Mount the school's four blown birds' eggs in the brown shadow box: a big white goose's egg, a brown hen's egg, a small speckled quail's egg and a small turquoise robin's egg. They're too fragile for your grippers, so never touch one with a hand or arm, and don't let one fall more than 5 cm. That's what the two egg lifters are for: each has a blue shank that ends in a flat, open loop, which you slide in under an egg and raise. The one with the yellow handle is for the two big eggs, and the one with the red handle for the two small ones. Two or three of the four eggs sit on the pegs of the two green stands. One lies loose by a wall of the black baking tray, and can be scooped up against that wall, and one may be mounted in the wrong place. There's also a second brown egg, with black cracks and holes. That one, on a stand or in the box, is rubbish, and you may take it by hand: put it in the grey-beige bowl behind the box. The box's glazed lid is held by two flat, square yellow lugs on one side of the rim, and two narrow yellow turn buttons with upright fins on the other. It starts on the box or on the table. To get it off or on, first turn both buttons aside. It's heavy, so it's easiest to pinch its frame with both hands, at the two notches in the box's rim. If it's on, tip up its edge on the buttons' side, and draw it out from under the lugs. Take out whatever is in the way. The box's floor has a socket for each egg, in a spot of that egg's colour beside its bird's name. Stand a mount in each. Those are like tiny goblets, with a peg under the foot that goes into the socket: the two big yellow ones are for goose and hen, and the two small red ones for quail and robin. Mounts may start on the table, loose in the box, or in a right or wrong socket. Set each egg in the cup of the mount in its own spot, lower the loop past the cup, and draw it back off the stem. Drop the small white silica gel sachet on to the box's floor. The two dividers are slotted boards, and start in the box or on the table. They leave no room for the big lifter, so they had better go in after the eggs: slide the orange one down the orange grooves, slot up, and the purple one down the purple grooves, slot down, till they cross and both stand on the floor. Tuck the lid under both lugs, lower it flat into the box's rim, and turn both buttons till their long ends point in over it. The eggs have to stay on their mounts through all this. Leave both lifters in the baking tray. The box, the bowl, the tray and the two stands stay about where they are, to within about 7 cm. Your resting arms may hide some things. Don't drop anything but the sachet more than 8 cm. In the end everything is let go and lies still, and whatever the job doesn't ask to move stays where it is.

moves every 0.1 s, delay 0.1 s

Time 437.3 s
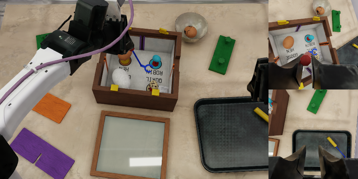C567 R578655321495572570600500508029 L496659357553560561585465460017

L501489486492499501490
L509502480488499500490
L523509474484499497490
L534513472482499494490
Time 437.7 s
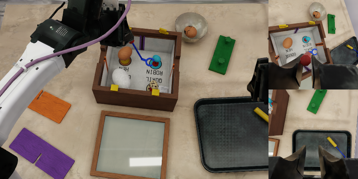C567 R578655321495572570600500508029 L497650356553559561585463462017

L542522469479499493490
L544529470477498493490
L542533472476497494490
L542533473476496494490
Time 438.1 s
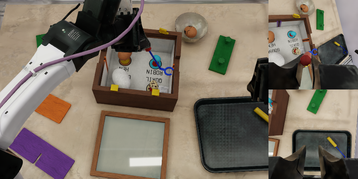C567 R578655321495572570600500508029 L509649348559561553580450467017

L542531473476496494490
L543530473477496494490
L542531473477496495490
L541533473477496496490
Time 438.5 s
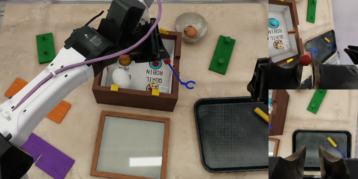C567 R578655321495572570600500508029 L521653341564563544576439478017

L542534473477496497490
L542534474477496497490
L541536474478496498490
L540537473478496498490
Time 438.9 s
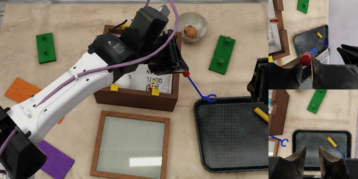C567 R578655321495572570600500508029 L534657333567566534572431491017

L539538474478496499490
L540537475479496499490
L541537476479496499490
L540538476479496500490
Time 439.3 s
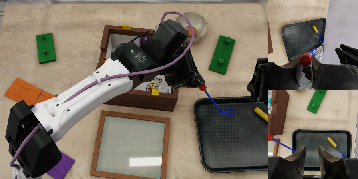C567 R578655321495572570600500508029 L545664326569568524569428505017

L540539475480496500490
L540540475480496501490
L538541474480496501490
L539541475480496502490
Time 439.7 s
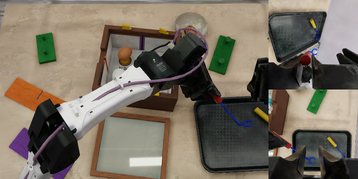C567 R578655321495572570600500508029 L557671320570570515567428519017

L537543474480496503490
L537543475480496503490
L531549474481496505490
L526553475482496506490
